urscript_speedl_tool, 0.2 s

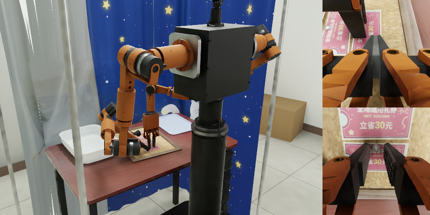R -54 782 1528, 0 100 1, 87 -1 49, 19. L -78 779 1486, 64 69 35, 48 0 -88, 0. Camera 804, 0 34 94, 100 0 0

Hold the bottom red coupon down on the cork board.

speedl(in_tool([0.000, 0.000, 0.000, 0.00, 0.00, 0.00]), a=5) # right
rq_move(183) # right
speedl(in_tool([0.015, -0.001, -0.005, -0.02, 0.01, -0.04]), a=5) # left
rq_move(255) # left
